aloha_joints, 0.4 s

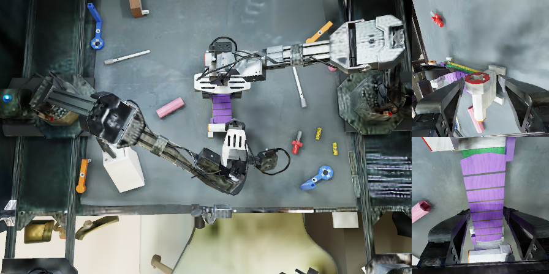R joints -4 25 -2 1 66 89, 17 -13 51, -1 -1 -100, -3 -100 1, 54. L joints -27 49 -33 44 88 -31, -90 -52 62, 70 -16 -70, -70 1 -71, 56. Camera -291 28 1039, 18 1 -98, -1 -100 -1
[-0.464, 0.856, -0.571, 0.771, 1.530, -0.538, 0.89, -0.065, 0.436, -0.027, 0.012, 1.146, 1.546, 0.86]

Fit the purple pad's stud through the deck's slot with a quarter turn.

[-0.491, 0.843, -0.599, 0.772, 1.567, -0.533, 0.90, -0.063, 0.436, -0.029, 0.001, 1.147, 1.565, 1.00]
